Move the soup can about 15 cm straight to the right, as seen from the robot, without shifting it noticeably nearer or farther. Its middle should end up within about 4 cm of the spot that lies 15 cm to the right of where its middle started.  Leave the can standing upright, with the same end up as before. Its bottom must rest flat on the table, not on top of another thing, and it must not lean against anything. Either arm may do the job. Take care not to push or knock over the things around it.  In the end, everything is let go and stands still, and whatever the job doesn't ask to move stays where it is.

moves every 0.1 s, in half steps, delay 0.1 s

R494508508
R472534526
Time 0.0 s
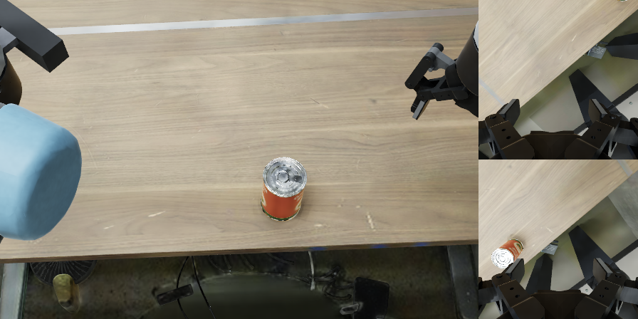C563 R561648336497600496578500438085 L436646329499600500578501437085

R439570549502500498500
R394614568
R348654573502500496500
R308684563
R339650543
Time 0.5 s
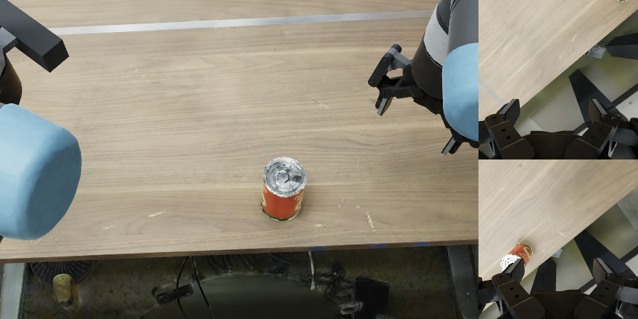C563 R547662345499600498578500438085 L436646329499600500578501437085

R325658520502500498500
R326654496
R331648478504500498500
R359624472
R401586472
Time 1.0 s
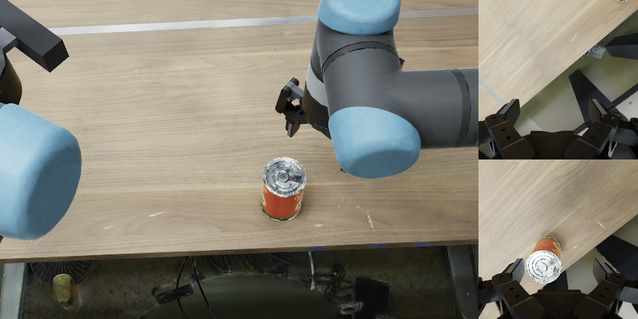C563 R521684347499600500578500438085 L436646329499600500578501437085

R441554479
R471530484
R487518489
R494512492
R498508494
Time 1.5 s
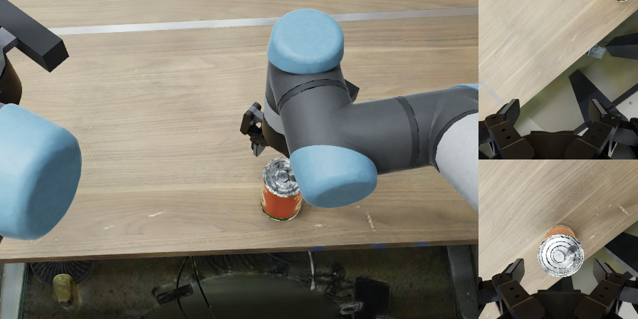C563 R514690345500600501578501438085 L436646329499600500578501437085

R500506496
R500504496
hold
hold
hold
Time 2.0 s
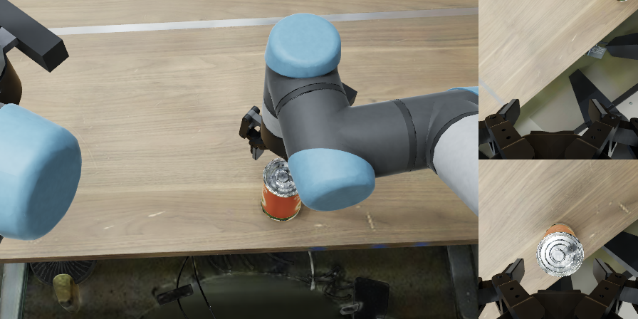C563 R514691344500600500578500438085 L436646329499600500578501437085

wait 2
R504510504
R508520506
R512528509
R510536507
R508542504
R504546502
R502540502
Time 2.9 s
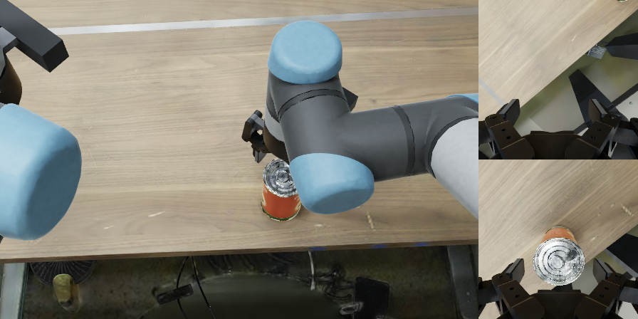C563 R515696345500600500578500438085 L436646329499600500578501437085

R502540502
R502542502
R502540502
R502538502
R502534500
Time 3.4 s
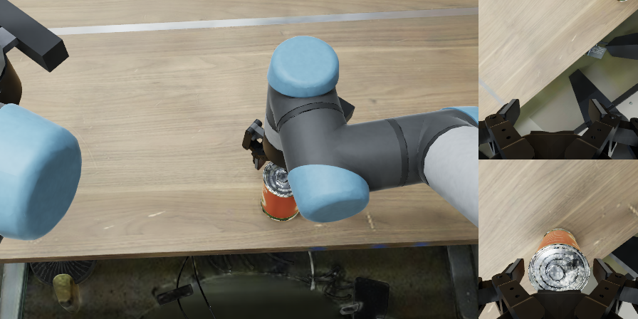C563 R515702345500600500578500438085 L436646329499600500578501437085

R502526500
R502518500
R502510502500500500460
R500504502500500500460
R500498502500500500460
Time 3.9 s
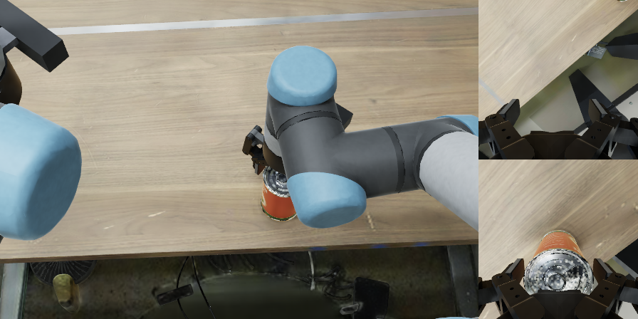C563 R515705345500600500578500438085 L436646329499600500578501437085

R500496502
R500492502500500500460
R500490500500500500460
R500470502500500500460
R500452502500500500460
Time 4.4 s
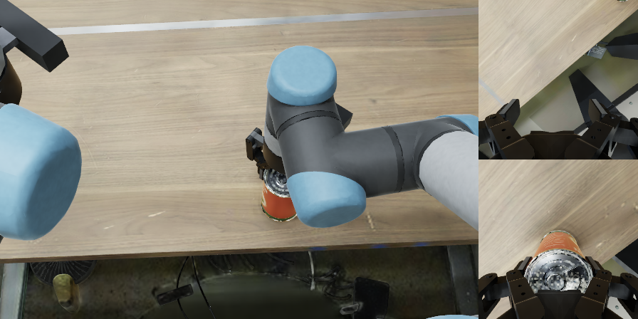C563 R515705345500600499578500438064 L436646329499600500578501437085

R500440504
R500432504
R500442504
R500452504
R500466504
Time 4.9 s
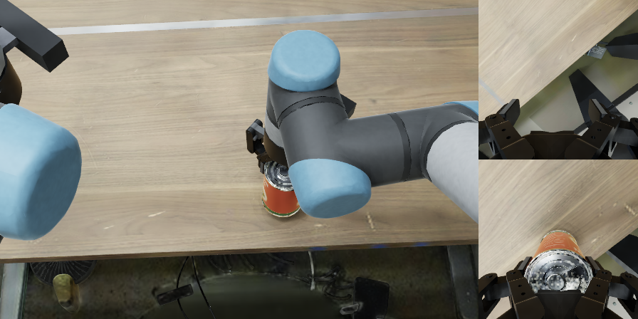C563 R515697345500600499578499438064 L436646329499600500578501437085

R500476504
R500484504
R500488506
R500490506
R500494504
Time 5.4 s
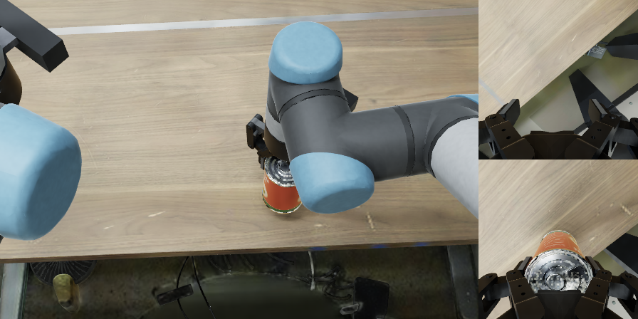C563 R515695345500600499578499438064 L436646329499600500578501437085

R500496502
hold
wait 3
R518506503
R561514512
R619526519
